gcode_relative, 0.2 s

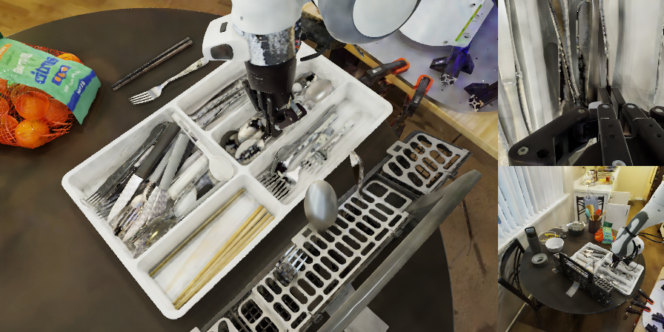R 407 -29 24, 1 18 -98, 2 98 18, 7. Camera 668 192 536, -31 -34 -89, -75 66 0

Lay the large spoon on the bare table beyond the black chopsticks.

G91 G1 X-0.8 Y-0.4 Z12.0 A0.0 B0.0 C0.0 S0.0
